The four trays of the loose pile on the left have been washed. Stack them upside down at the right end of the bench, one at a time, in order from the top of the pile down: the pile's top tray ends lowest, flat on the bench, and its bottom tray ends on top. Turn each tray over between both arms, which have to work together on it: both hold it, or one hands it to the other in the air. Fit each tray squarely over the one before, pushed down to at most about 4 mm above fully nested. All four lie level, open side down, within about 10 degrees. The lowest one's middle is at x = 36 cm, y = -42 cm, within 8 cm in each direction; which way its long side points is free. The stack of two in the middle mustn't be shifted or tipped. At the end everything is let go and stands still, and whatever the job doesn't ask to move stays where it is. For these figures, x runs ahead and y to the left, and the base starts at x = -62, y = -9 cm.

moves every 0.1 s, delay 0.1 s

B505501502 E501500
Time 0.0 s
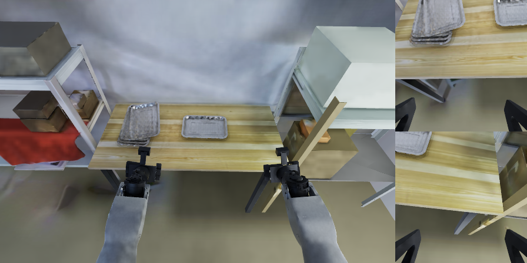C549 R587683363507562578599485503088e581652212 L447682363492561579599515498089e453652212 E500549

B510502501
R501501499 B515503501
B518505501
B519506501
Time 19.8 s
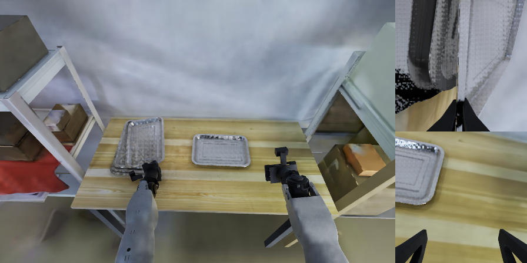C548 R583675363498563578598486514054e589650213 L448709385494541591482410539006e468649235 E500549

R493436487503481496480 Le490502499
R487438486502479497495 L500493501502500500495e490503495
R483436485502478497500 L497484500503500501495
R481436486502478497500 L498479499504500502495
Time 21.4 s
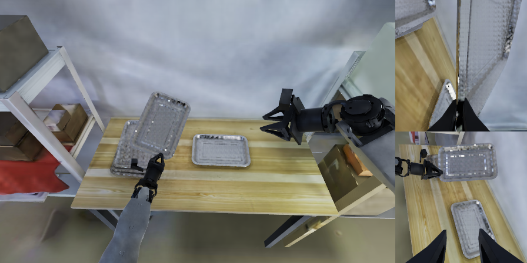C548 R547600349431557545534471590033e644617246 L463680377521509597537407501006e447650218 E500549

R496504502 L520477484518513514495
L521478484519512512495
L522479484521513511495
L524483483522513509495
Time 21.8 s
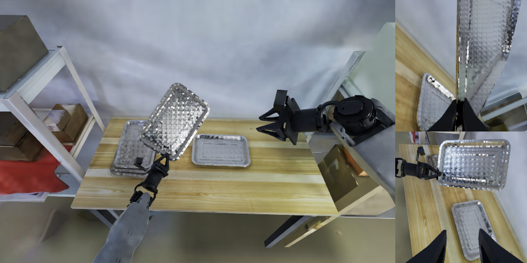C548 R546601349430557543534472590033e643617248 L472671370539489592551420469006e440649217 E500549

Re505496501 L524487484521512509495e497501506
Re506495501 L523488484522511507495e503502509
L525488484523511504495
R502502500 L526491485522511502495
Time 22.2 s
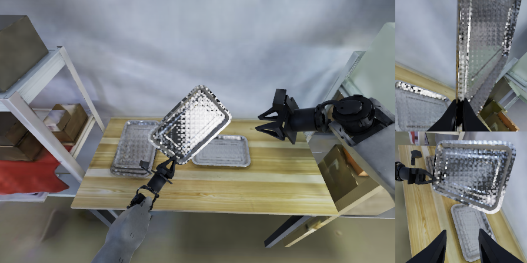C548 R546601350430557544534472590033e644616248 L480667364554472579552438442006e438648219 E500549

R501503500 L527495485522511501495
R500503500 L524497487520509500495
R500503500 L521499490516507498495
R500502499e506495501 L519500491514506498495
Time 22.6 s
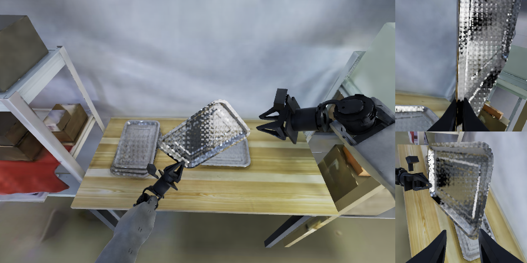C548 R546601350430557544534472590033e644616248 L490666358566454559543459420006e442648226 E500549

Re507494501 L517501491513505497495
L511500496507502498495
L505500500
R499502500
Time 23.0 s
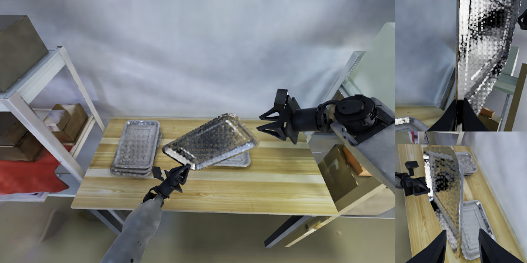C548 R546601350430557544534472590033e646614248 L495666355568446549538469413006e447648231 E500549

R499502500 L502499498
R499502500 L501499498
R499502500 L501499498
R500502500 L501500498
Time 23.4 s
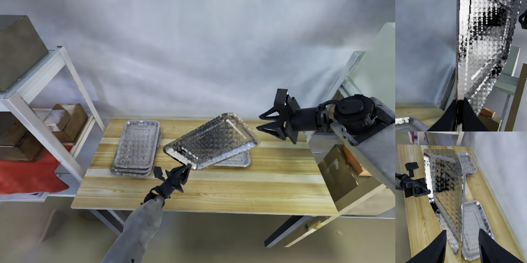C548 R546601350430557544534472590033e646614248 L496666355568445549538469413006e447648231 E500549

hold
hold
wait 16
R491508504500500499500
R482515508499499498500
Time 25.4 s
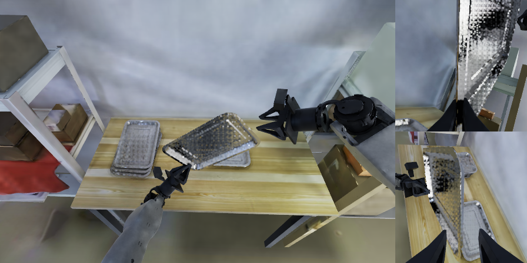C548 R546601350430557544534472590033e646614249 L495665355568445549538469413006e447648231 E500549

R480516510499499499492
R481511510500500500492
R485510509501501500489
R487510509500500500494
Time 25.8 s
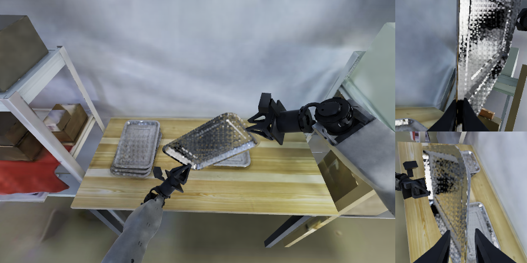C548 R539607353431558543532472590024e642616253 L495665355568445549538469413006e447648231 E500549

R492507505e497501506
R498502503e501499503
hold
R501501501
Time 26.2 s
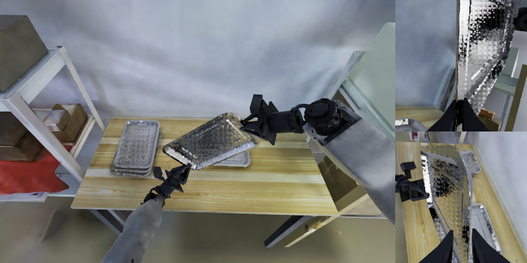C548 R536609354431559543533472590019e640617255 L495665355568445549538469413006e447648231 E500549

R500502500
hold
hold
R500502500
hold
hold
hold
R500502500
hold
R500502500
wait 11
R497504502
R494507504
R495505504500500500480
R497503502500501500480
